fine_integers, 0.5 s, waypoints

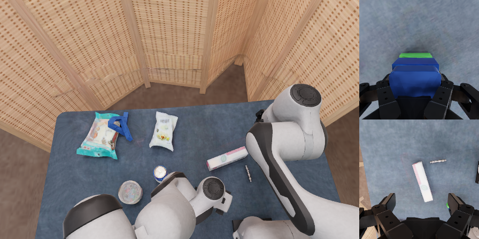R 337 -239 339, 4 1 -100, -100 0 -4, 85. L 157 -43 70, -1 1 -100, -88 48 1, 61. Camera 78 54 1122, 40 -1 -91, -5 -100 -1
33689,-23853,33944,-21945,21960,-289,8495,15725,-4272,7011,15957,-27041,-119,6086

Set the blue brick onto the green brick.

33689,-23852,33944,-21946,21960,-289,8496,15725,-4272,7011,15950,-27038,-76,8500
